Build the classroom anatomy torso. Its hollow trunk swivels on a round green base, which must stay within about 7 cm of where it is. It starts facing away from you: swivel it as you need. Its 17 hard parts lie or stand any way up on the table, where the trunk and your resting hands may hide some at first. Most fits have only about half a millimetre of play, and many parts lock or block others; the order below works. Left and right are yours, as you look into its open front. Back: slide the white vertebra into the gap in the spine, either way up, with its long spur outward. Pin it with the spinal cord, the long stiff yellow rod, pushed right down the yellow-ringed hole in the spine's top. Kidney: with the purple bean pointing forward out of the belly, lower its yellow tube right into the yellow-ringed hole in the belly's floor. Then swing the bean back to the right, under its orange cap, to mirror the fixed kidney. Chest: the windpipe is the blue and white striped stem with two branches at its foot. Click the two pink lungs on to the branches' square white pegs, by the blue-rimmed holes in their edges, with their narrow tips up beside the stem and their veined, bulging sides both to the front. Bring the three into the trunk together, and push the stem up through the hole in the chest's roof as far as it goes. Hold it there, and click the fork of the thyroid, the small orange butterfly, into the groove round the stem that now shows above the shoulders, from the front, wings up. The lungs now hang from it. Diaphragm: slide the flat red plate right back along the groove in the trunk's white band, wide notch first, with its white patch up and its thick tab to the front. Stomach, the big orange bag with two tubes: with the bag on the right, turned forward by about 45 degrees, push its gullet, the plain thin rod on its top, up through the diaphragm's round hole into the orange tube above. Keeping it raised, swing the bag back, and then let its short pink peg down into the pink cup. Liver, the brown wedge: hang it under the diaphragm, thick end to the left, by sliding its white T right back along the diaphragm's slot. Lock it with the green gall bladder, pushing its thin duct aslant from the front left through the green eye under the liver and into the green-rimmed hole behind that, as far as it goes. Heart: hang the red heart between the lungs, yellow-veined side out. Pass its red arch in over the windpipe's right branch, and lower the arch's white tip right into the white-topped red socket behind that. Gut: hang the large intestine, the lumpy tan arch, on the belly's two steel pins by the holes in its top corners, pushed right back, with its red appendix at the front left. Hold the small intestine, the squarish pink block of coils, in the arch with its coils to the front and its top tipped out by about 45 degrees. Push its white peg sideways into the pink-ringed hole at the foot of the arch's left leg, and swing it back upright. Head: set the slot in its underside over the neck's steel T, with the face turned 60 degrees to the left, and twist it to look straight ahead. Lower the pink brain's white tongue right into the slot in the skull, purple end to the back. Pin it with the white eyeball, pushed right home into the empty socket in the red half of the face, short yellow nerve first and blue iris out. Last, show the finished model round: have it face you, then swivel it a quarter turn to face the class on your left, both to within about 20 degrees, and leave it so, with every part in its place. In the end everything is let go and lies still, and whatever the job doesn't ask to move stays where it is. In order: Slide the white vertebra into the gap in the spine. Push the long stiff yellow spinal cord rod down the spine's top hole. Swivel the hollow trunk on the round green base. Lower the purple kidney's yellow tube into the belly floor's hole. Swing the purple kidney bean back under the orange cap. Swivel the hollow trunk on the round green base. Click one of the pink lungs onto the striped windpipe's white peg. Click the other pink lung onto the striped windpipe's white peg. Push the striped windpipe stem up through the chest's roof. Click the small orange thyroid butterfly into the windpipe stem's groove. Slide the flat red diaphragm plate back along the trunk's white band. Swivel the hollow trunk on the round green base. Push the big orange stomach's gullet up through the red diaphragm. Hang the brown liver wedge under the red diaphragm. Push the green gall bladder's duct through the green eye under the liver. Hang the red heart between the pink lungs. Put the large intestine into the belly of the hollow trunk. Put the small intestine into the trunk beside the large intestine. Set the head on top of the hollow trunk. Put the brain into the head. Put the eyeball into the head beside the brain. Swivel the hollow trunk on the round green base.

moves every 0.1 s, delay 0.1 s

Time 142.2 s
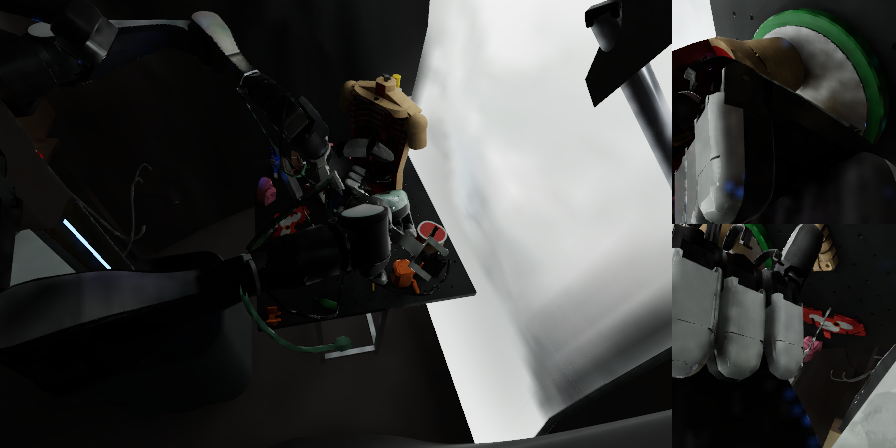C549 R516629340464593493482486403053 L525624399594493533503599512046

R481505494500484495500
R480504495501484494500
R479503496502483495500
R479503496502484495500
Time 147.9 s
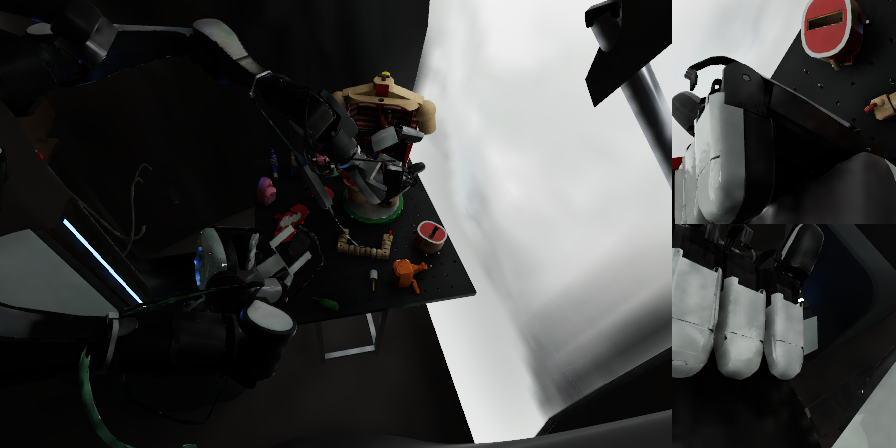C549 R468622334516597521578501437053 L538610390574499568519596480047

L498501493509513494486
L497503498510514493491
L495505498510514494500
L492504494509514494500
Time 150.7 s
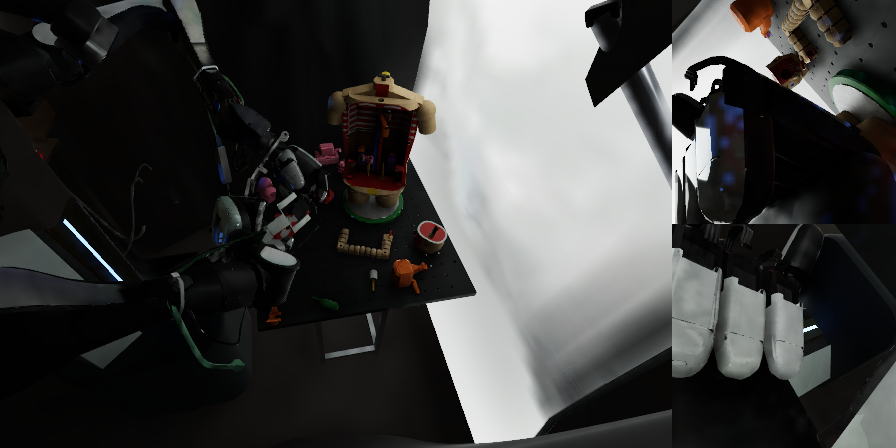C549 R465632362513597523579504439053 L484620379559456432565575509037

R491509536 L487506531511503495500
R489508537500498500500 L490505533512501495500
R489507538 L490507533513501495500
R489506537 L492506532512501496500
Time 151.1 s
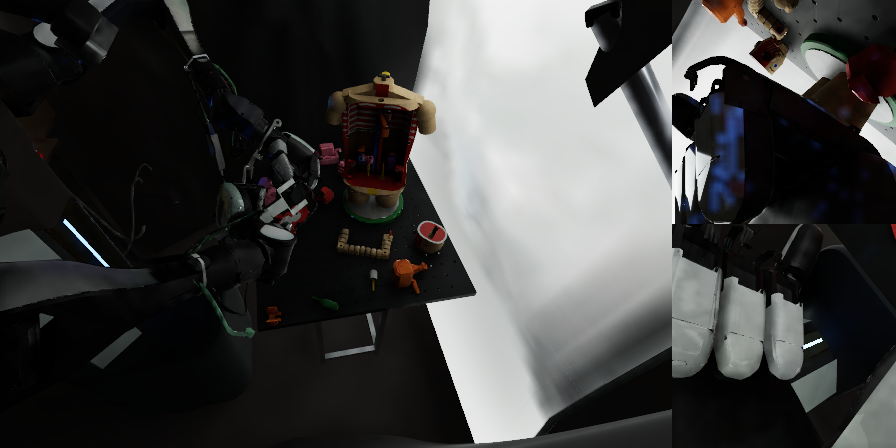C549 R462636375513597522579503439053 L479622390553464423571568517037

R488505538 L493506532512501496500
R487506538 L493506533513501496500
R487505536501499499500 L493506531512501496500
R485505537 L493504530512501496500
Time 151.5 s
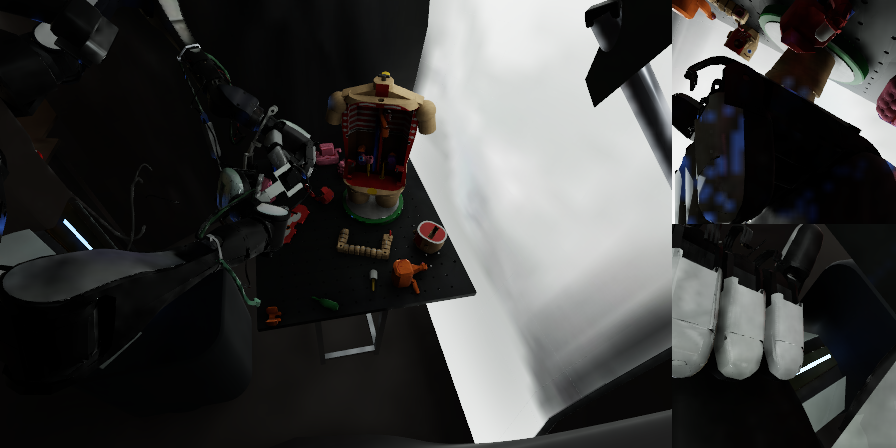C549 R459638388514597522579503439053 L476625401549475417575560526037

R485505538500500499500 L492505530514501496500
R485504536 L493504528512501497500
R485504536500500499500 L494503527512502497500
R485506538500501499500 L493503527513502496500
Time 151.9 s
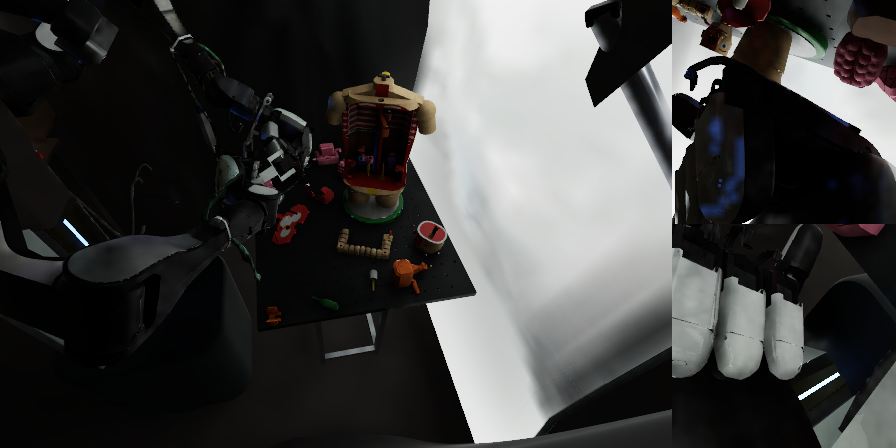C549 R455640401515597521578501438053 L473627412546487412579552534037

R486505536500502499500 L494503525512502497500
R489503522 L492503528515503497500
R494501509 L490503530517504496500
R498500502 L489502532518505495500
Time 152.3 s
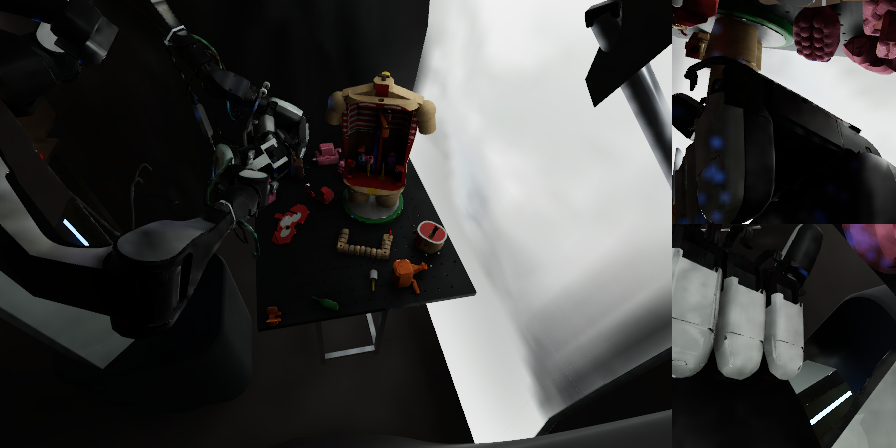C549 R451642412516596521577501437053 L470629421542502409583541539037

L489502532518506496500
L490501530518506496500
L490501529518506496500
L489501526518507496500
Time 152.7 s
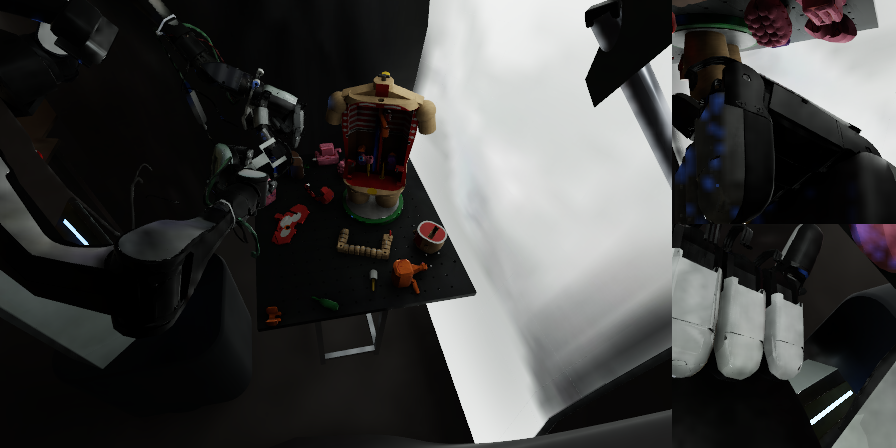C549 R451642412516596521578501437053 L466630432534522409588526539037

L489501525518508497500
L489500523517508497500
L490500522517509497500
L490500520517510498500
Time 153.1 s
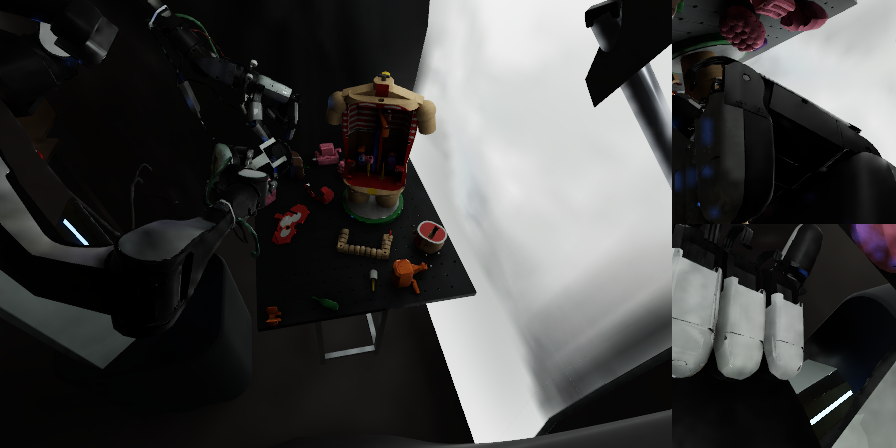C549 R451642412516596521578501437053 L461631441525542413593514533037

L490500518516509498500
L494499512510505499500
L494500510509506499500
L494500509509507499500
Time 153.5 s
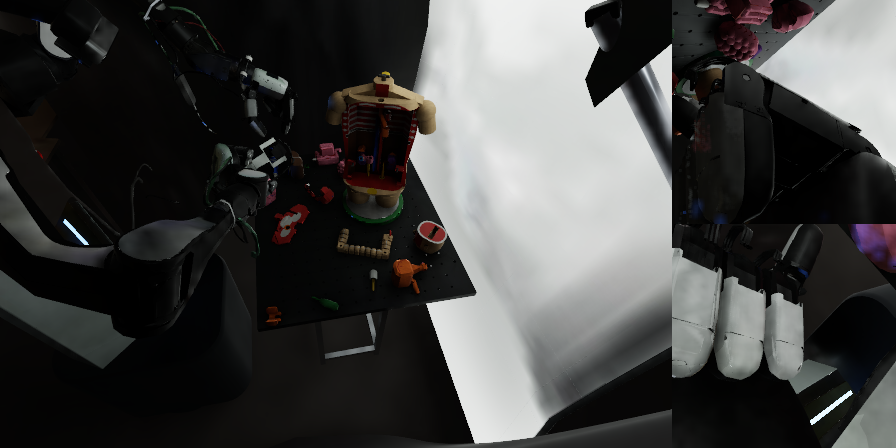C549 R451642412516596521578501437053 L458631446518556419596507526037

L494501510510507499500
L497500507506504499500
L497500506505503499500
L496500507507504499500
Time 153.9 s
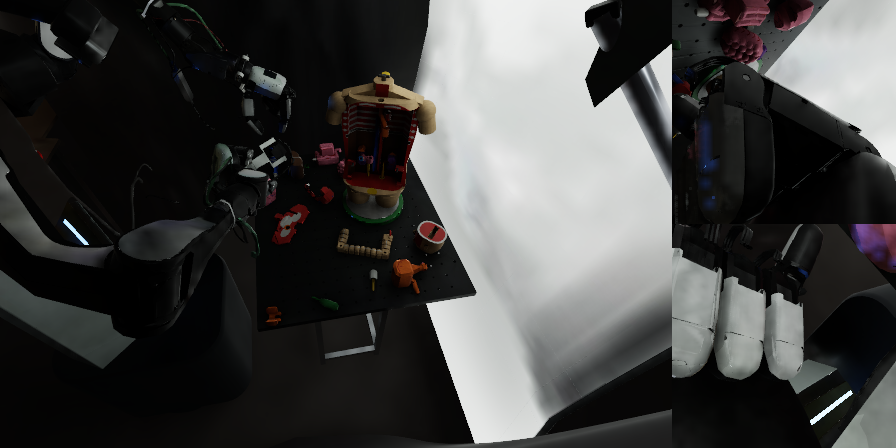C549 R451642412516596521578501437053 L456631449511565425598503517037

L495500508508505499500
L495500507507506500500
L497500505505504500500
L499500504503502500500
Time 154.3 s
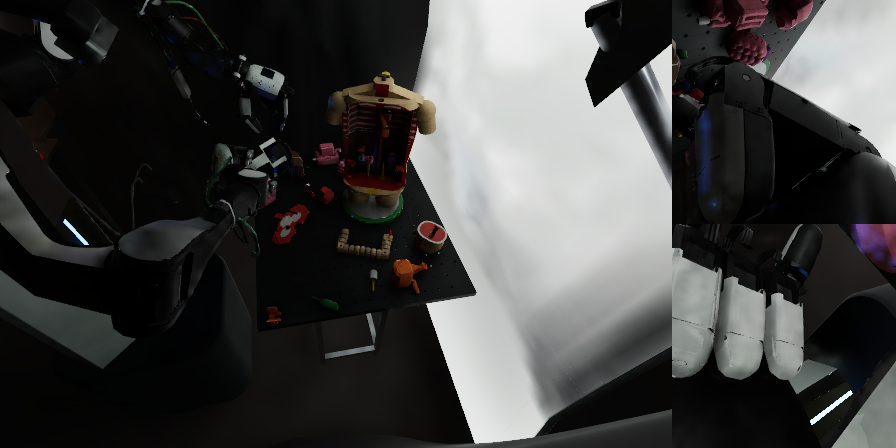C549 R451642412516596521578501437053 L454631451507571430599501511037

L500499502
hold
hold
hold
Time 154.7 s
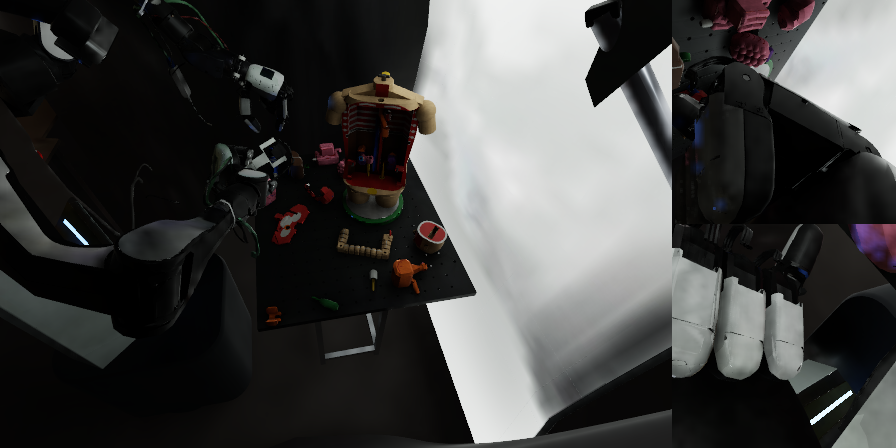C549 R451642412516596521578501437053 L454631451506572431600501509037

hold
R501515502
R503530503
R502531502
R499524502
R499519503
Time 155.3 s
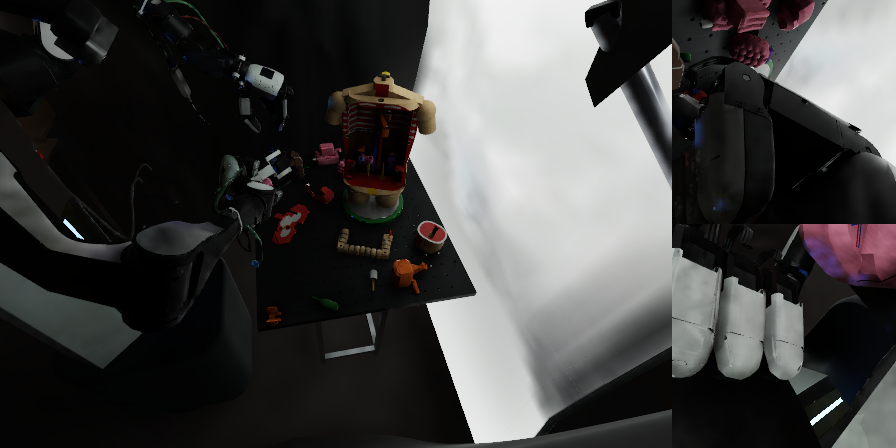C549 R453650412517596520577500436053 L454631451506572431600501509037

R499512503500499501469
R499506501499500501469
R499501501500500501480
R498500501500500501487
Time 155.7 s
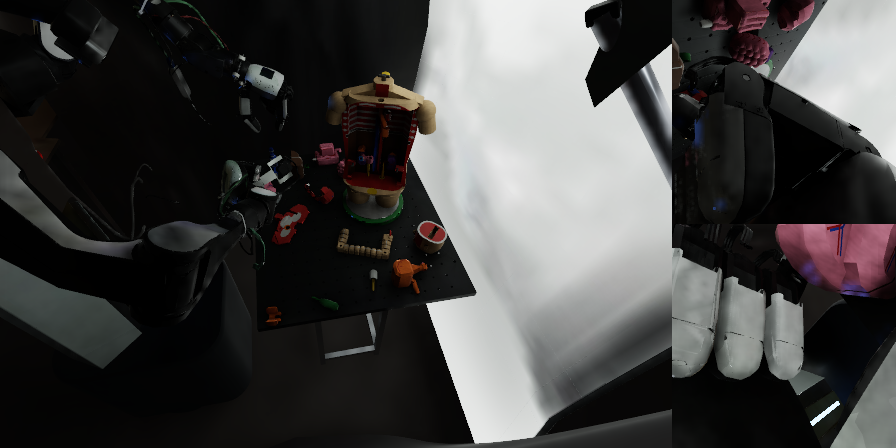C549 R453654413517596520577500436041 L454631451506572431600501509037

R499500501500499500487
R499500500500499500487
R500494500
R500487500
R499470499
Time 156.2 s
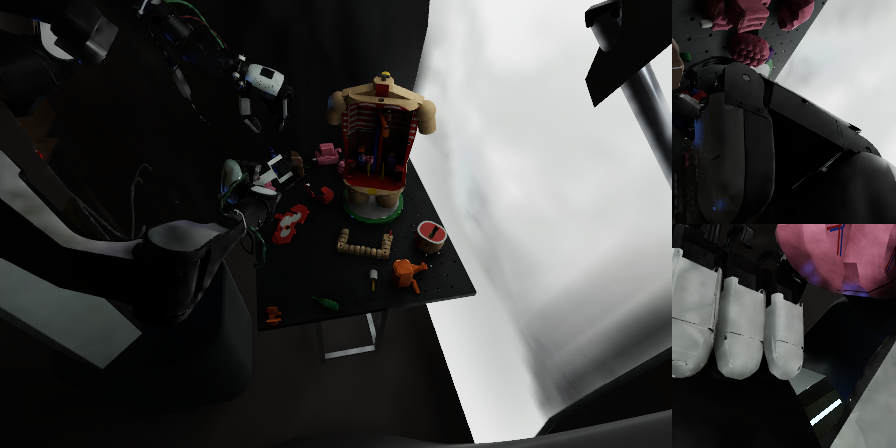C549 R452653413516597520578500437041 L454631451506572431600501509037

R499456496
R501467497
R502485498
R502499497
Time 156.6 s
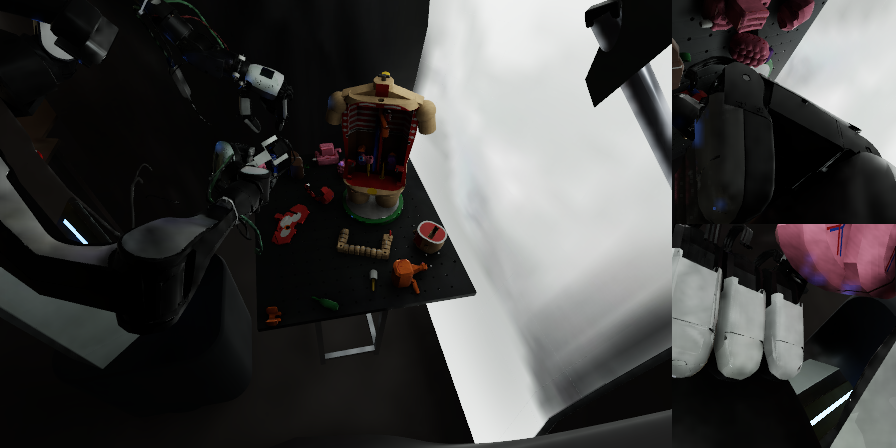C549 R451641413515597521578501437041 L454631451506572431600501509037

R501501498
hold
R512496497501504493490 L503514497
R524491496502506487490 L505529494
R521492496501505489490 L503528492
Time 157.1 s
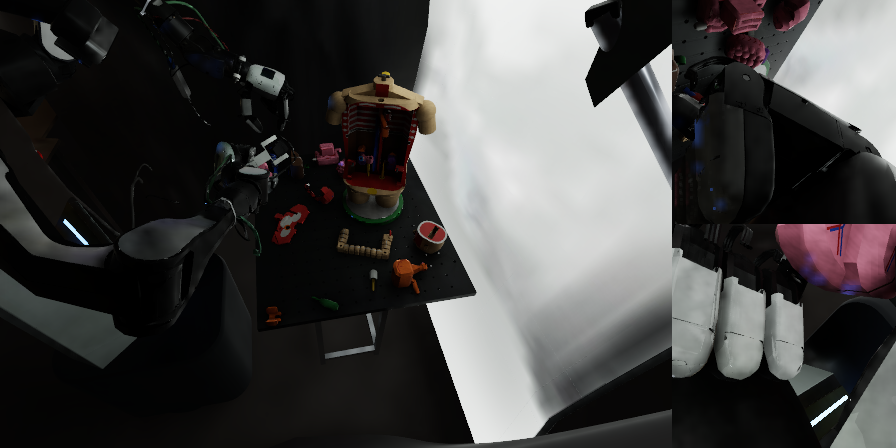C549 R454641412521595521576497435041 L455633452507573432600499510037

R522493495501506489490 L499531490
R524494494501507486490 L499535493
R518496494500506489490 L498529496
R520498491499507489490 L498516495
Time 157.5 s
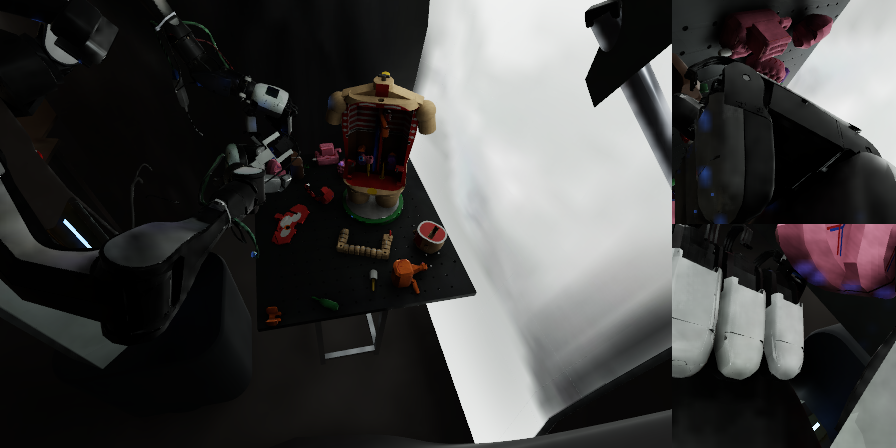C549 R463638411539590519569485429041 L456645450507573432600500509037

R524497489499508485490 L500505497
R527497486499509483490
R527498484499509483490
R526498482498509483490
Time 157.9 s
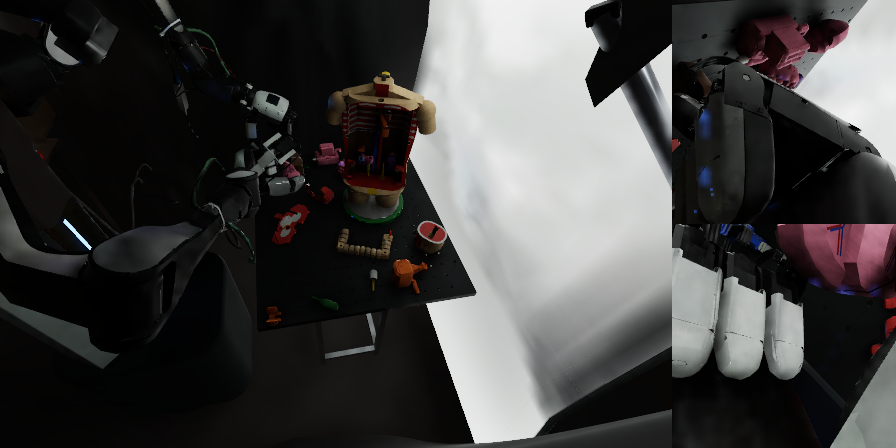C549 R472637407558580513557472423041 L455647448505572431600501509037

R524497482498509483490
R522495481498509483490
R521495480498509483490
R519493480498508482490
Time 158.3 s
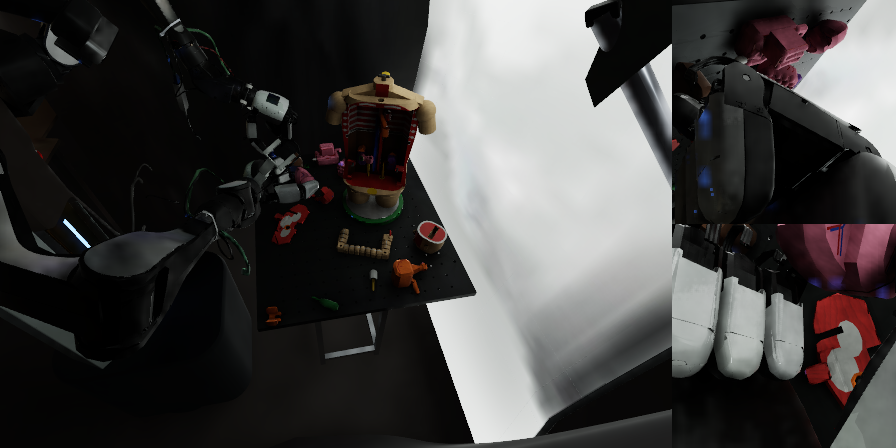C549 R481635400577564503539458418041 L455647449506572431600501509037

R518492479498508482490
R516491479498508482490
R515490478499508482490
R512488478499508482490
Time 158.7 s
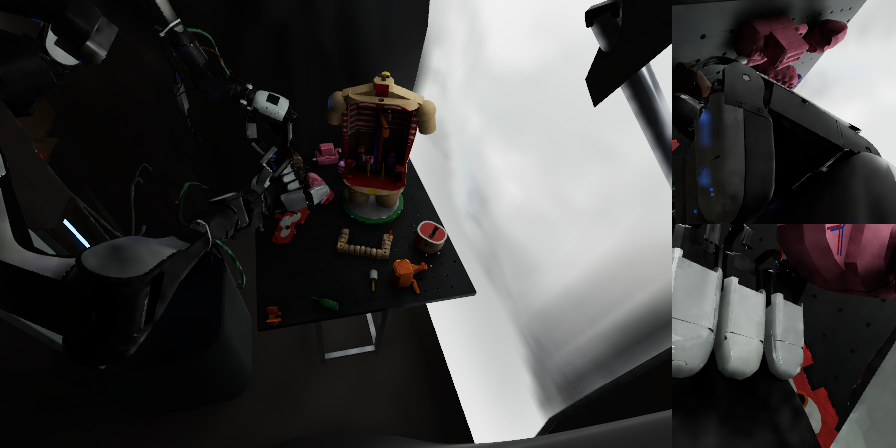C549 R488632392590543493518449416041 L455647449506572431600501509037

R510487478499507482490
R508486478499507482490
R507485478499507482490
R504484478500507482490
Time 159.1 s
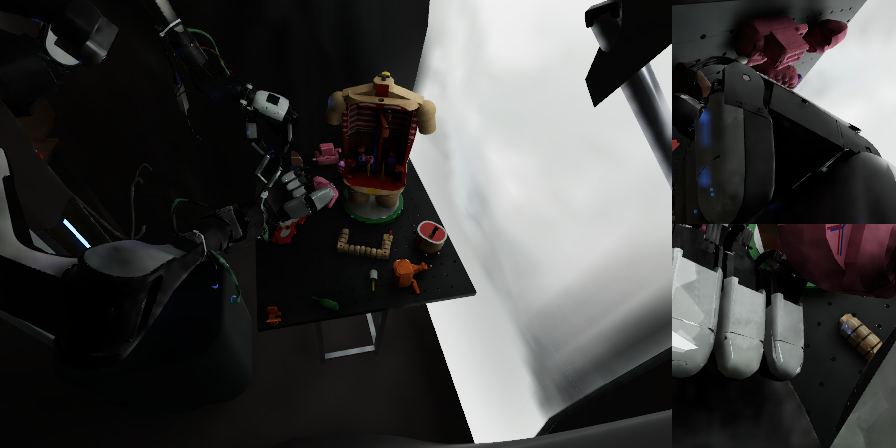C549 R492627383597519483496446416041 L455647449506572431600501509037

R502484478500506482490
R500483478500506482490
R499483478500506482490
R497483477500506481490
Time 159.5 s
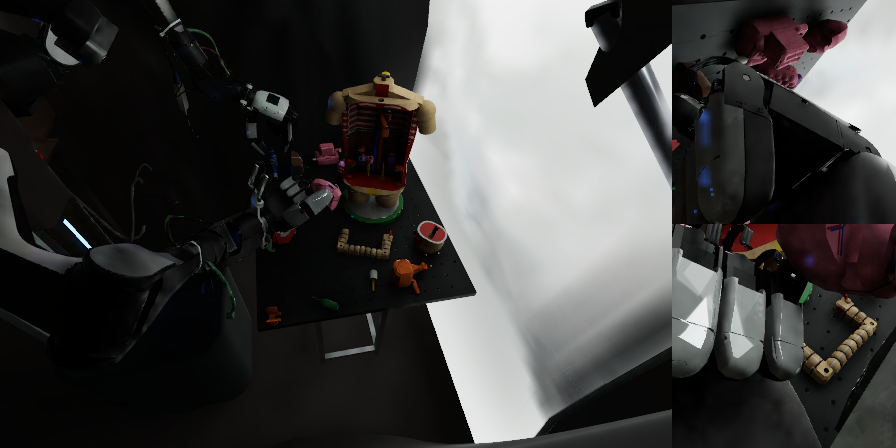C549 R493619375597495475476450417041 L455647449506572431600501509037

R496484477501506481490
R495485477501506481490
R494487479501505483490
R496493486501503489490
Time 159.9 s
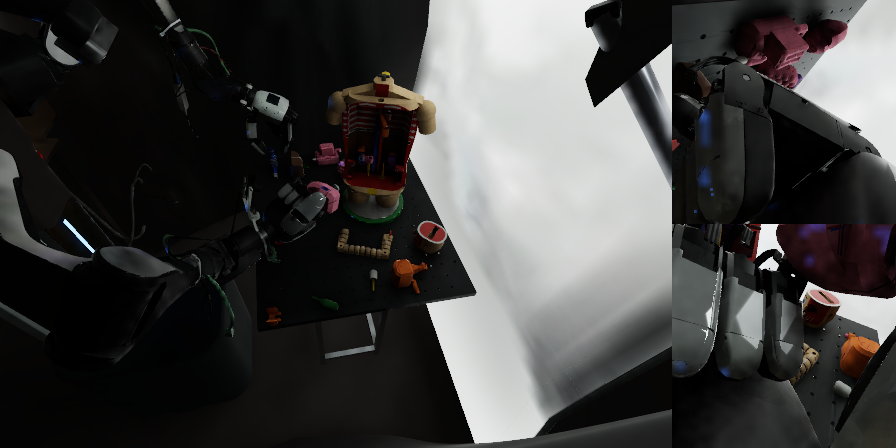C549 R491612366590470467457459419041 L455647449506572431600501509037

R497494489500503490490
R497494489500503489490
R498495488501503489490
R499497492500503492490
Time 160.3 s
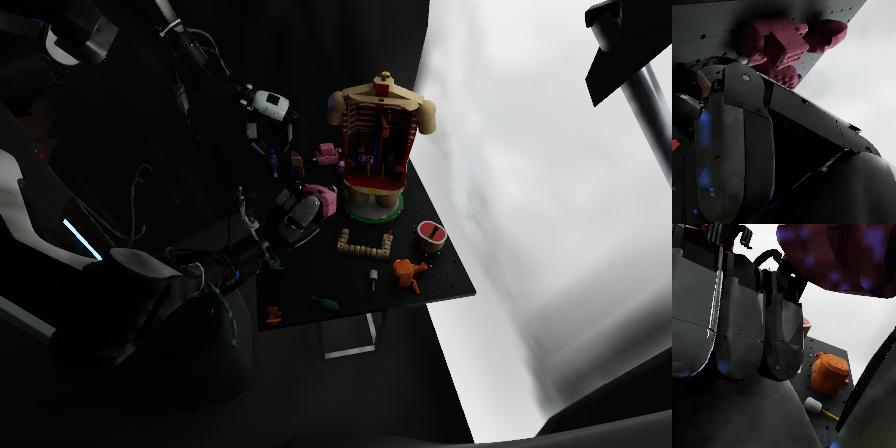C549 R490609361583458463448467421041 L455647449506572431600501509037

R501499494500502494490
R503499495500502494490
R505500494499502493490
R505500494499502492490
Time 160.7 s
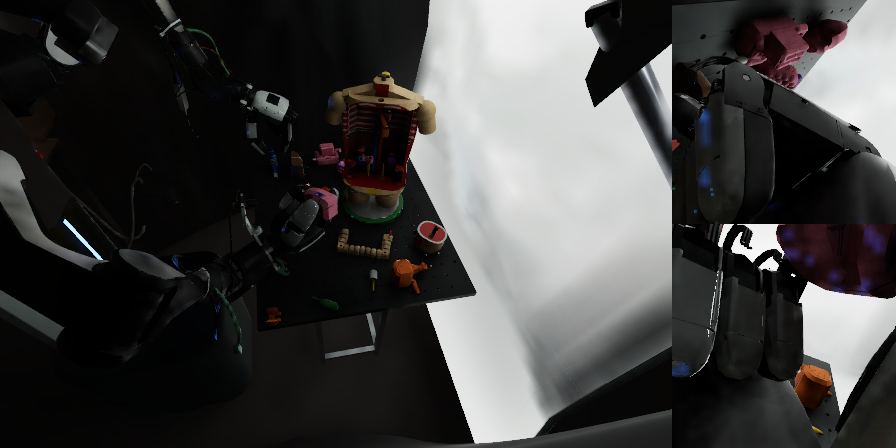C549 R490608358577450461443472423041 L455647449506572431600501509037

R504500494500503492490
R503500496500502495490
hold
hold
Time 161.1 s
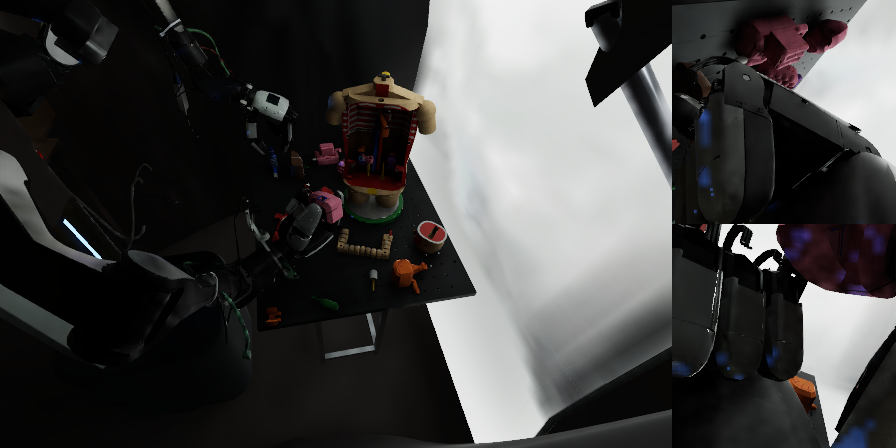C549 R492608356572444459439477425041 L455647449506572431600501509037

hold
hold
L500506496500500500493
L500513490500500500493
L499518486499500500495
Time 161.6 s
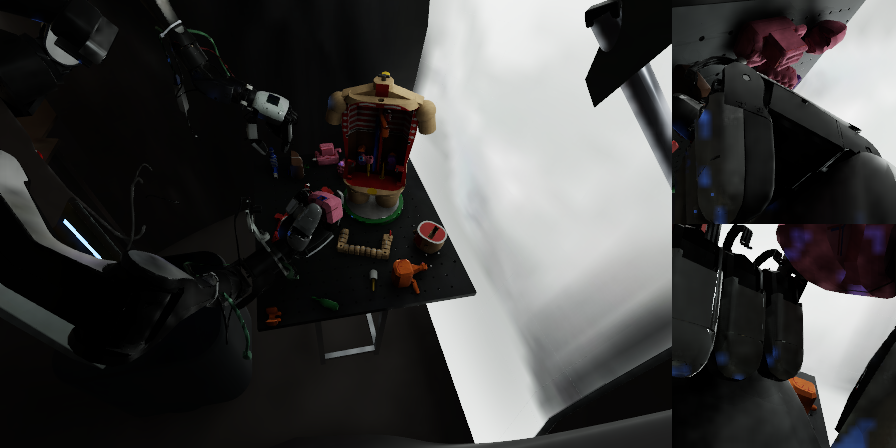C549 R492608356572444459439477424041 L456648448506573432600500509034

L498519483
L499516487
L499512489
L500510492
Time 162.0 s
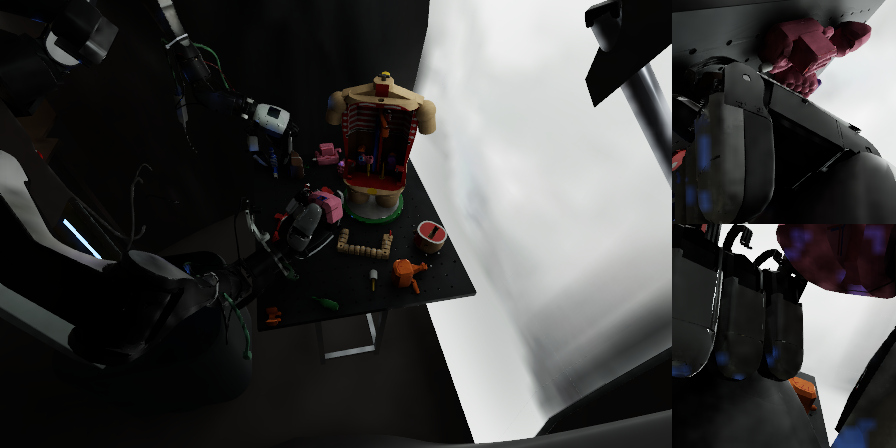C549 R492608356572444459439477424041 L456654444506572431600500509031

L500510493
L500506495499500501476
L499503496499500501476
L500501499500500500486
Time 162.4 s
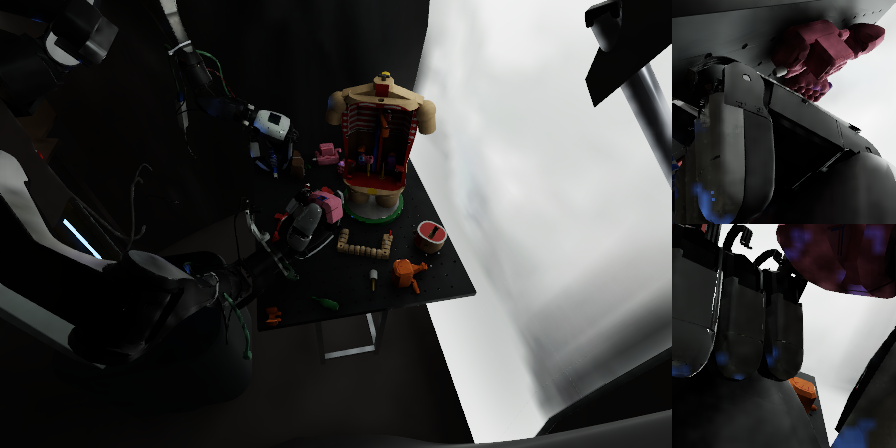C549 R492608356572444459439477424041 L456657442506572431600500509020

L500500500500500500491
L500500500500500500491
L500500500500500500492
L500494500
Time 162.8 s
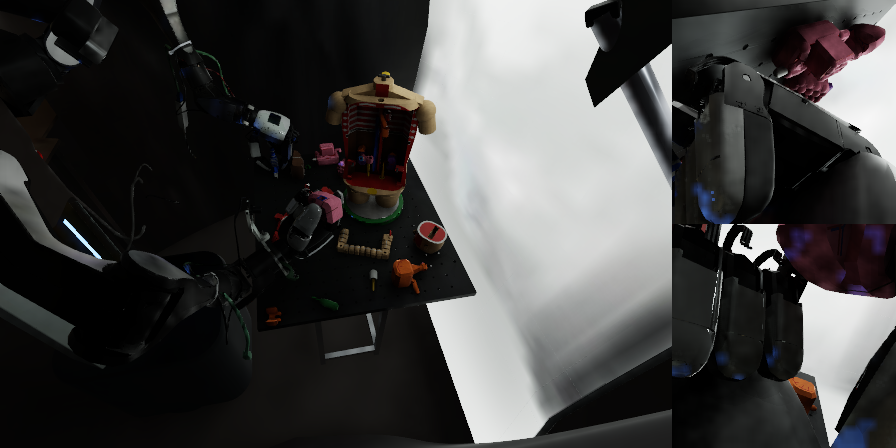C549 R492608356572444459439477424041 L456657442506572431600500509018

L500488499
L499471508
L499458515
L501468516
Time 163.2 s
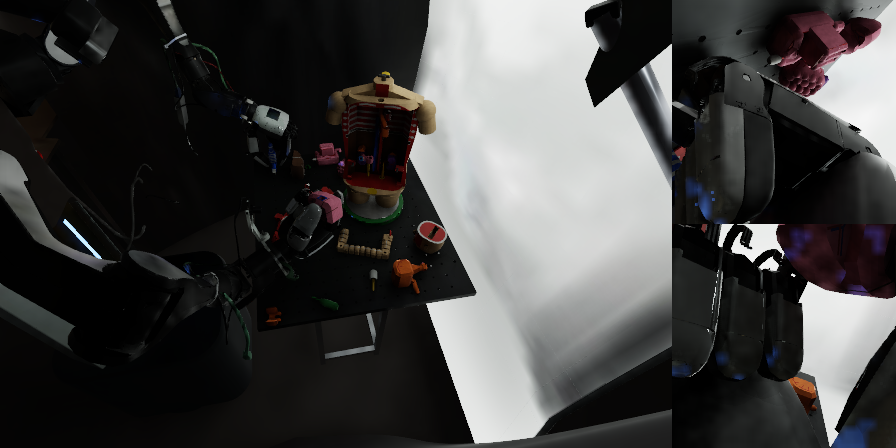C549 R492608356572444459439477424041 L455653441505571430600502509018

L502485511
L500497503
L499500499
hold
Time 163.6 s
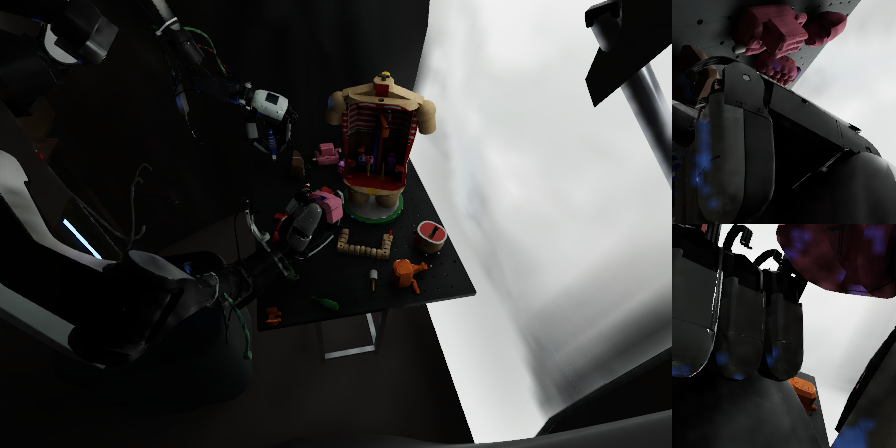C549 R492608356572444459439477424041 L456645446507573432599500510018

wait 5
R491499496 L504487492499503495490
R483497491 L508475485499506490490
R481497491 L509472486500506489490
R490497494 L510472487500507488490
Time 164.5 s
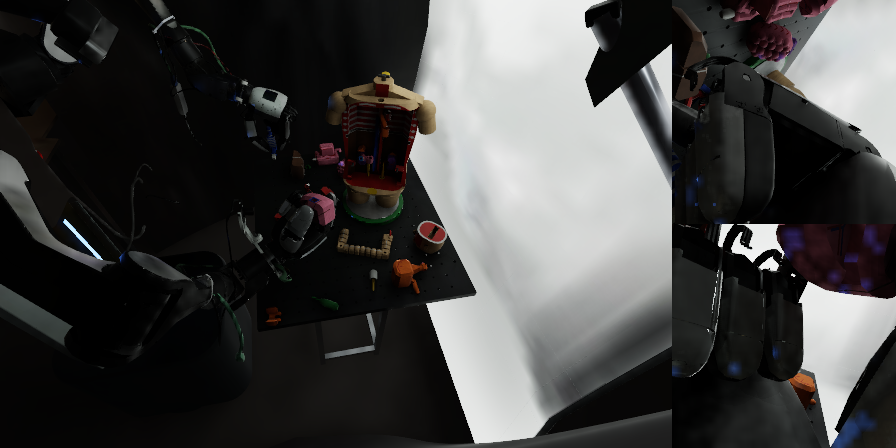C549 R488608355572444459439477424041 L457640442508571430600493504018

R498498497 L510470484500509487490
L508477487500506490490
L508477486500507489490
L509474483500509487490
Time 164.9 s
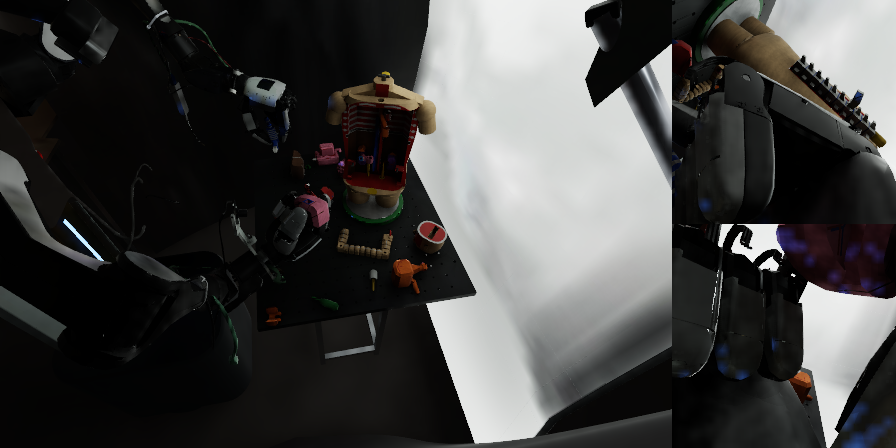C549 R486608354572444459439477424041 L460630436511570429597478494018

L507480487500507490490
L506481487500507490490
L507478483500509488490
L508473479500512485490
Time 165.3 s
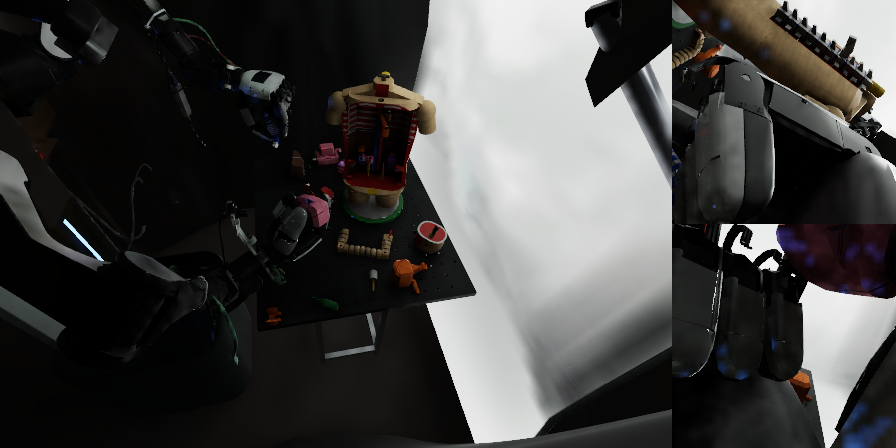C549 R486608354572444459439477424041 L463622430513568428592464483018

L508474478501512485490
L507476479501512485490
L506477479501512485490
L505479479501512485490
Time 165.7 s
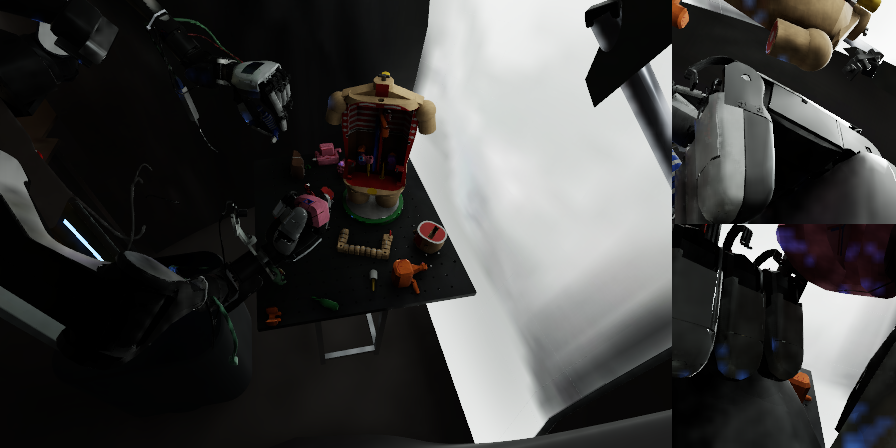C549 R486608354572444459439477424041 L465612421514566426579447467018

L504480479501512485490
L504481479502512485490
L503482479502512485490
L503484479502512485490
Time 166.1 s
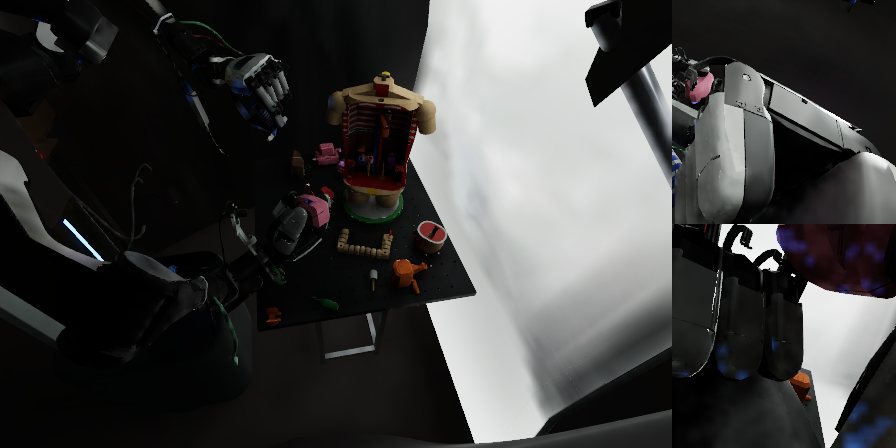C549 R486608354572444459439477424041 L466605412514565426560434454017

L502486480502512485490
L502487480502512485490
L502487479503512486490
L502488479503511486490
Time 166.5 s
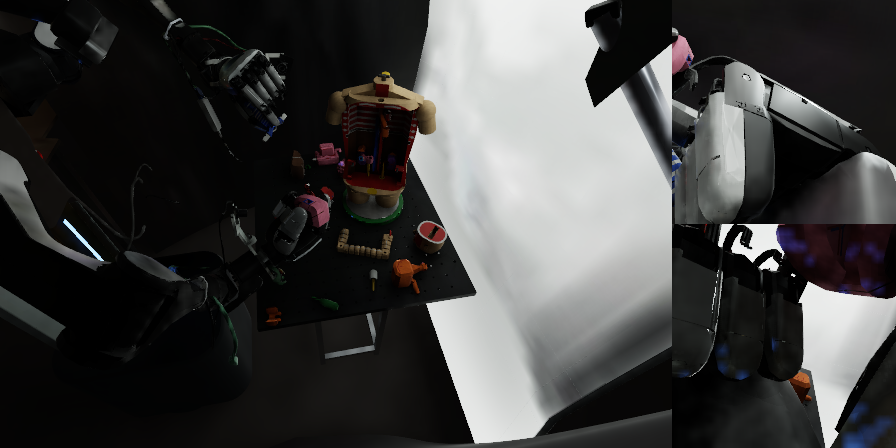C549 R486608354572444459439477424041 L467599404515565426537426443017

L502490479503511485490
L502492479504512485490
L503493479504511485490
L504493479504511485490
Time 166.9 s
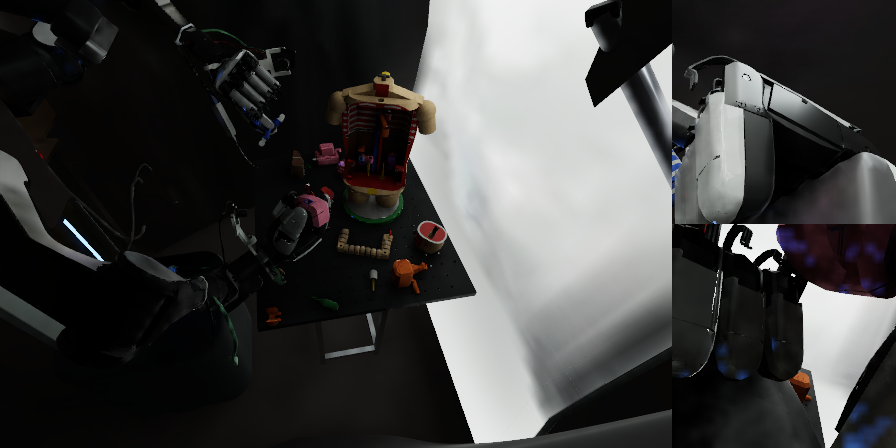C549 R486608354572444459439477424041 L467596396516566427512425435017

L504494478504511485490
L505495478505510484490
L506496477505510484490
L508496476505510484490
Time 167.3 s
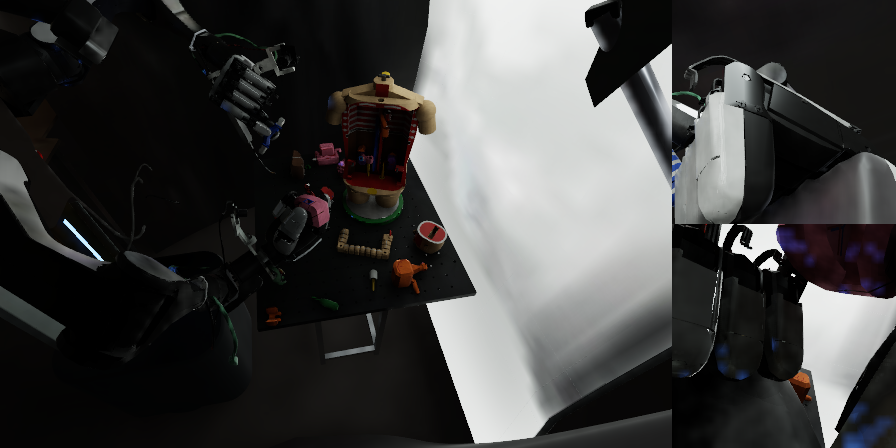C549 R486608354572444459439477424041 L468594388520568429487430430017

L509497475505510485490
L511497474506509484490
L512497473506508484490
L515496471506507484490
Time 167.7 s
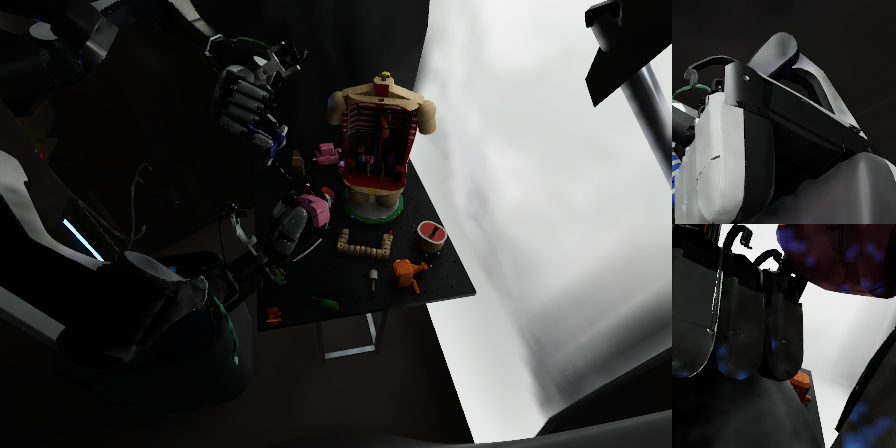C549 R486608354572444459439477424041 L471593379526569432463442427017

L517495470506507483490
L520494468506506483490
L521492466506504484490
L514494475504503489490
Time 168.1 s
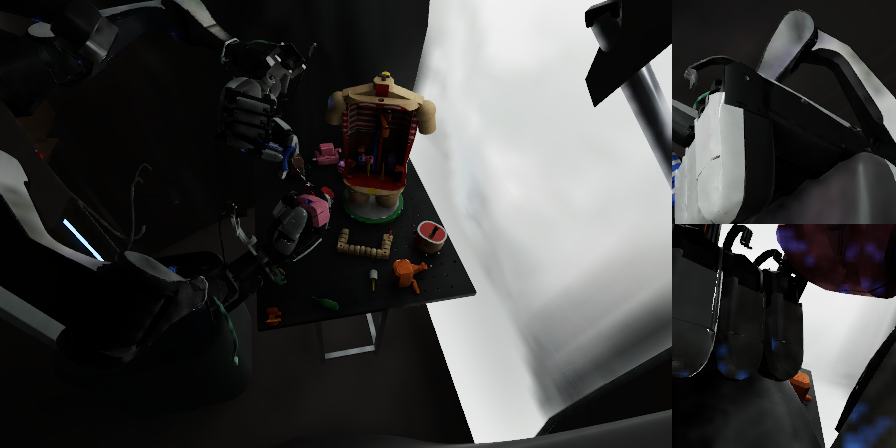C549 R486608354572444459439477424041 L478591369536568436446459426017

L512493478503502491490
L513493480503501491490
L515492481502500492490
L512493482501500493490
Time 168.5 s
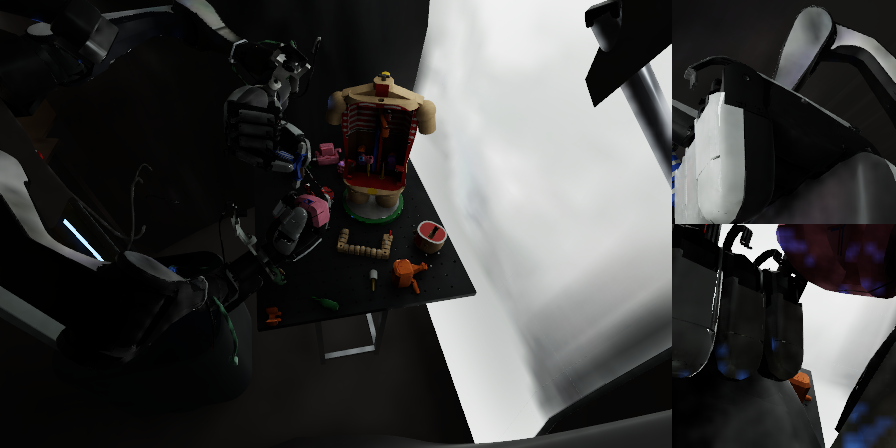C549 R486608354572444459439477424041 L483589361544566438440470426017

L509495486501500495490
L505502491
L502506495
L501509497
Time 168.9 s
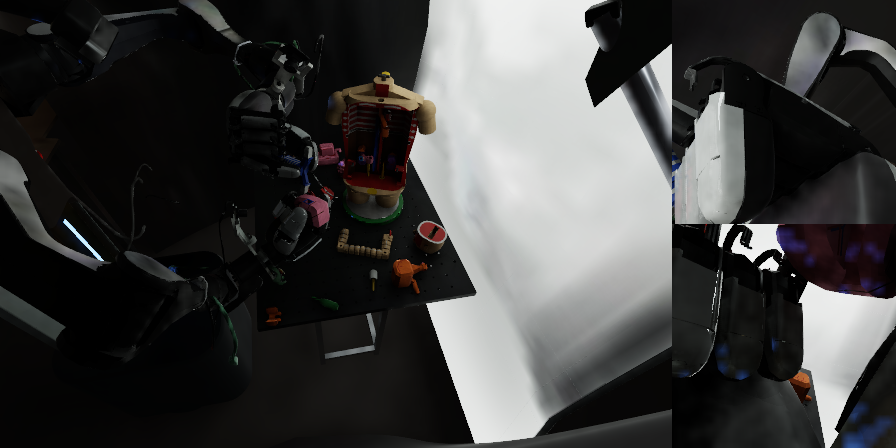C549 R486608354572444459439477424041 L486587356547563439438475426017

L500510498
L500508499
L500507499
L500507498
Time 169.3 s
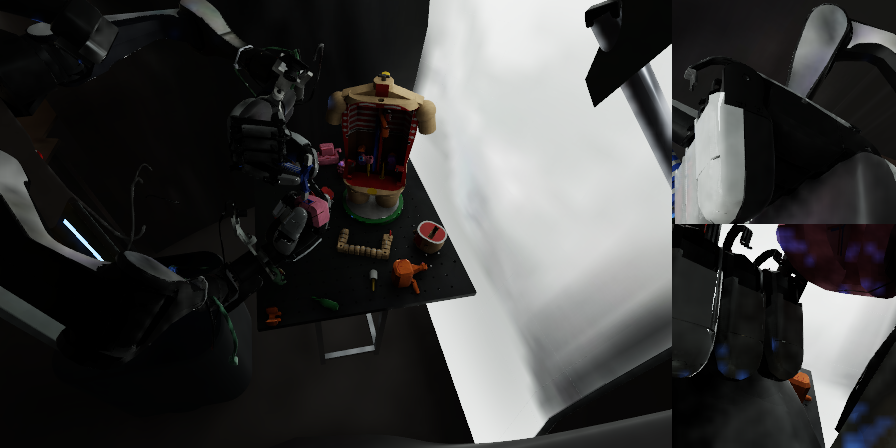C549 R486608354572444459439477424041 L486590355548563439438475426017

L501506499
L501503500
hold
hold
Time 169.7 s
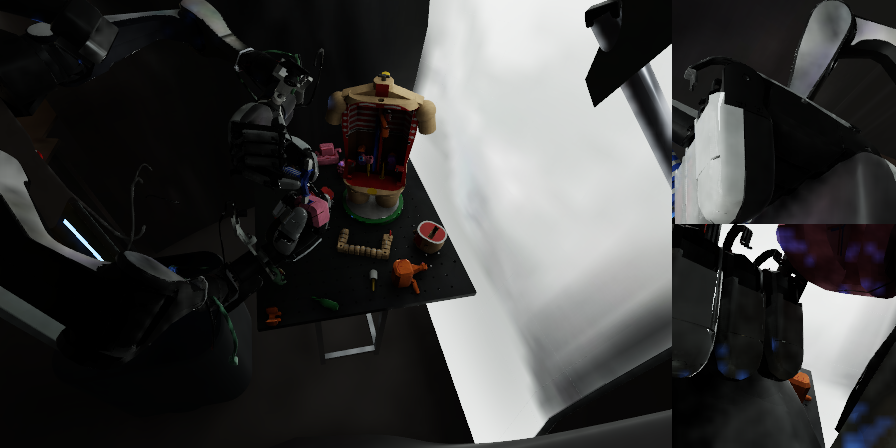C549 R486608354572444459439477424041 L486592355548563439438475426017

hold
L501501502500500498490
L501502504499501496490
L500503505499501496490
L500503505499500496490
L500502504498500495490
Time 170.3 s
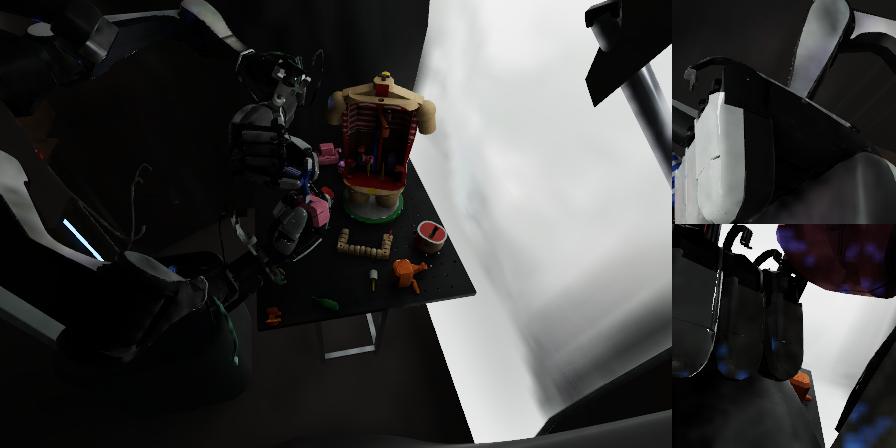C549 R486608354572444459439477424041 L486592356550560438436477427017

L500502505498501495490
L499502503
L501501502
hold
